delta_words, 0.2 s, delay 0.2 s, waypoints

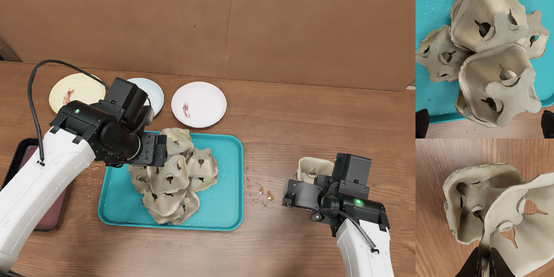R 292 704 224, 18 90 41, 15 -44 89, 8. L -127 631 290, 23 95 20, 97 -21 -10, 86. Camera 847, 2 88 47, 100 -2 0

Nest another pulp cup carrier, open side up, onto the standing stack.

R right 2 down 12 near 6 tipnear 2 ccw 2 tipright 1 close 8 L away 1 tipaway 0 open 1
